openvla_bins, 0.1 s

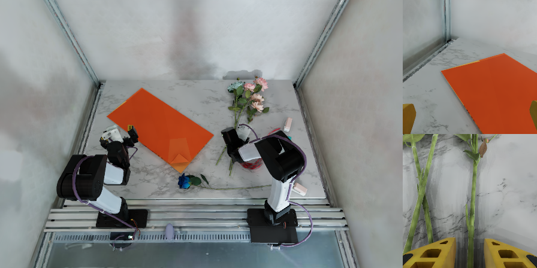R 200 16 1094, 33 -32 89, 91 35 -21, 23. L -370 -12 984, -31 -73 61, 94 -35 7, 93. Camera 967, 1 -51 -86

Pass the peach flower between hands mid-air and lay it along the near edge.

128 128 128 128 128 128 61 128 128 128 128 128 128 255
